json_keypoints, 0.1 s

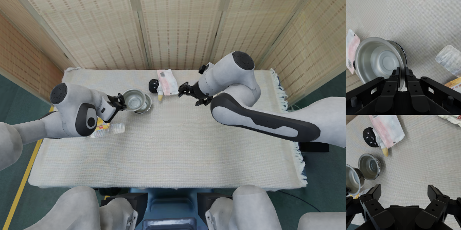R 491 -83 216, 12 40 -91, -28 -87 -41, 85. L 485 242 155, 30 -28 -91, -66 63 -42, 9. Camera 133 -14 863, 40 1 -92, 0 -100 -1
{"right": {"points": [476.7, -130.2, 325.1, 506.1, -37.4, 237.6, 476.6, -128.2, 194.2]}, "left": {"points": [448.4, 276.4, 263.7, 475.5, 251.3, 148.6, 494.4, 233.3, 160.6]}}

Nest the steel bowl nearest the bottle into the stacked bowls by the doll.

{"right": {"points": [476.5, -130.0, 325.2, 506.1, -37.4, 237.6, 476.5, -128.1, 194.3]}, "left": {"points": [462.5, 270.3, 259.2, 492.8, 241.6, 146.2, 506.1, 229.2, 154.7]}}
